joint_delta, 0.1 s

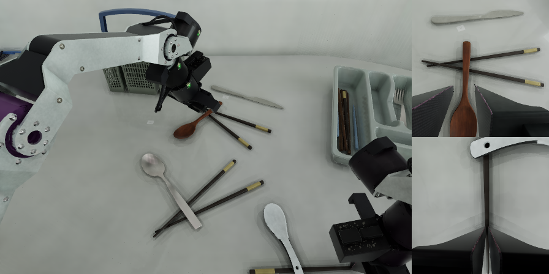R joints 16 80 29 -37 0 -76, 174 -247 13, 2 1 -100, 100 3 2, 4. L joints -25 144 124 -42 7 14, 529 21 59, 37 -31 -88, -64 -77 0, 25. Camera 28 -1 467, 70 0 -72, 0 -100 0

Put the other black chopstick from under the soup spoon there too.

R495506500497500495496 L500500500500500500501
